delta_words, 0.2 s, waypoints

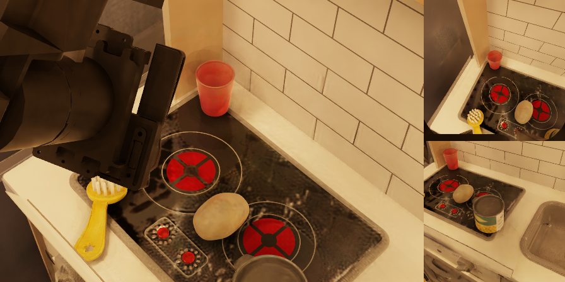R -76 417 336, 31 68 66, 91 0 -42, 60. Camera 556, 0 77 64, 100 0 0

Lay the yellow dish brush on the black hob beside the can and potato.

R left 23 down 39 away 2 tipnear 3 ccw 9 tipleft 1 open 2
